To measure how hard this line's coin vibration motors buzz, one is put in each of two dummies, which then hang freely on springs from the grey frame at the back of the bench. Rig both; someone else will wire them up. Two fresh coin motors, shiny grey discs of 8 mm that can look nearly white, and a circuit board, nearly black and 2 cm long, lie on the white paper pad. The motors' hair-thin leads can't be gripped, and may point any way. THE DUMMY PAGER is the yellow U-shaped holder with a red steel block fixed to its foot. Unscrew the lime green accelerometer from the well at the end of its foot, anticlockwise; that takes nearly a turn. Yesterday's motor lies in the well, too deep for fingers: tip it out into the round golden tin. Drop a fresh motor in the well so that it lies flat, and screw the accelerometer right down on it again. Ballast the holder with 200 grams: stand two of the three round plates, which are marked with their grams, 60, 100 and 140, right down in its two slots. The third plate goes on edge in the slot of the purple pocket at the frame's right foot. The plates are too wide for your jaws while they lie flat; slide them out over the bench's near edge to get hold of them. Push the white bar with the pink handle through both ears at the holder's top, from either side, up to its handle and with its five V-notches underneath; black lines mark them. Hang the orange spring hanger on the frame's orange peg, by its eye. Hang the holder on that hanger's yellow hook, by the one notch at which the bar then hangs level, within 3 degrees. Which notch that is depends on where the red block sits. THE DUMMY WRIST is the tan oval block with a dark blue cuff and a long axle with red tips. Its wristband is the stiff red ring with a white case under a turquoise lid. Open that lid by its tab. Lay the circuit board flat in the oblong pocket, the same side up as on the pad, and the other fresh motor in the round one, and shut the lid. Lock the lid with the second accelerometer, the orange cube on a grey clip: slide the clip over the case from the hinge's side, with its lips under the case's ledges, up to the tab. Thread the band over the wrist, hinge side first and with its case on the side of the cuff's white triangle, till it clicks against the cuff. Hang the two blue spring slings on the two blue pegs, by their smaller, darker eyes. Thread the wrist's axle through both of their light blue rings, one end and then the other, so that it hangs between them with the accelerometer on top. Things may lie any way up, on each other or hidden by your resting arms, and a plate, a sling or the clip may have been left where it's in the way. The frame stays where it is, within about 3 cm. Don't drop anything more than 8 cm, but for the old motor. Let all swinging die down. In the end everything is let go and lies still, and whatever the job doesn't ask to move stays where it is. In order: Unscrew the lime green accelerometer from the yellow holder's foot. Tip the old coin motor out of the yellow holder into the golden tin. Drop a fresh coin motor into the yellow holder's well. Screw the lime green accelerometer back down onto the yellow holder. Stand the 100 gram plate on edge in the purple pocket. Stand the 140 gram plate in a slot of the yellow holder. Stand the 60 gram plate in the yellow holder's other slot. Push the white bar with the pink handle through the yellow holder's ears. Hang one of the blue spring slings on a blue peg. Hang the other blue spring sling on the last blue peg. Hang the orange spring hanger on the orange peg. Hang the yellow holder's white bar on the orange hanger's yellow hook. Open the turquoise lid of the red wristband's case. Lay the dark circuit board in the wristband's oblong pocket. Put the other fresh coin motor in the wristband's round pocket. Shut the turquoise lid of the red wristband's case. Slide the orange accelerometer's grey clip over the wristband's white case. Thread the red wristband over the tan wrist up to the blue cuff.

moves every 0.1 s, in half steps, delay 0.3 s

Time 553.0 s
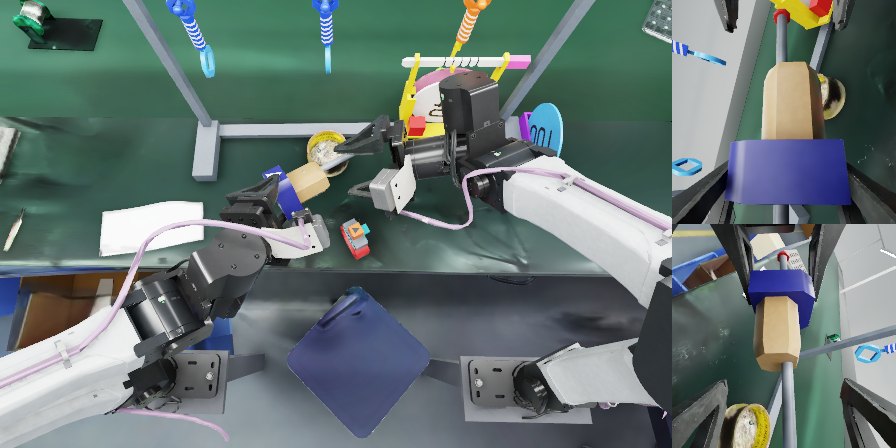C572 R503628310406534497470421553080 L480632304529541587529582451060

R543504447439524428500 L450536501505534510490
R544552437436524419500 L460516493509542511490
R548588438435524414500 L470500489512548511490
R544638448441520416500 L485482481516552512490
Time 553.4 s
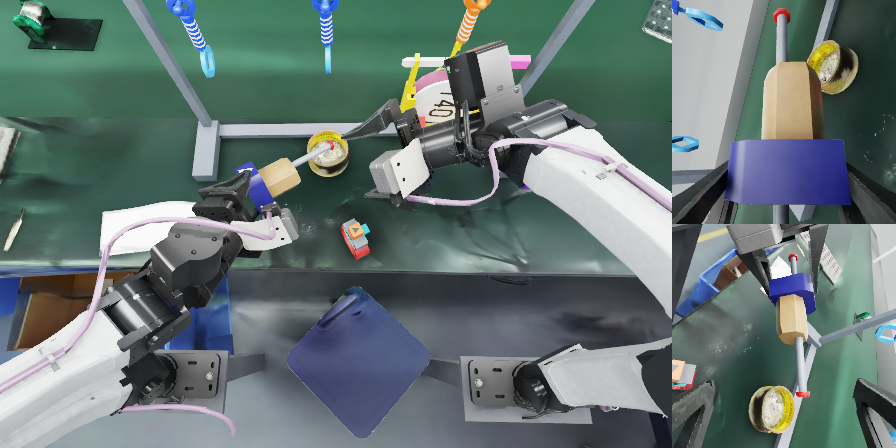C572 R507623309415552496460439569088 L467637308528541587527583452060

R543658458448518423500 L496476472518554513490
R533644470465512441500 L508474464521558519490
R523628481477510454500 L515472463522560523490
R511598483486506471500 L528472472530562527490
